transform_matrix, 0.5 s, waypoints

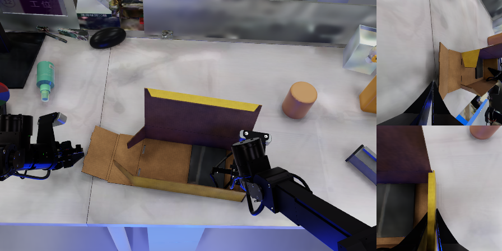R 368 -183 37, 54 -4 -84, -8 -100 0, 8. L 371 230 38, 44 -54 -72, -4 -81 58, 0. Camera -4 -1 857, 51 -3 -86, 6 -100 7
right matrix: 0.840 -0.076 0.537 0.368 -0.061 -0.997 -0.045 -0.183 0.539 0.005 -0.842 0.037; gripper: 0.008
left matrix: 0.897 -0.041 0.440 0.371 0.228 -0.810 -0.540 0.230 0.378 0.585 -0.718 0.038; gripper: 0.000

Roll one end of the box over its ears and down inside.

right matrix: 0.844 -0.074 0.531 0.367 -0.061 -0.997 -0.041 -0.184 0.532 0.003 -0.847 0.035; gripper: 0.000
left matrix: 0.872 -0.055 0.486 0.384 0.246 -0.811 -0.531 0.231 0.423 0.583 -0.694 0.033
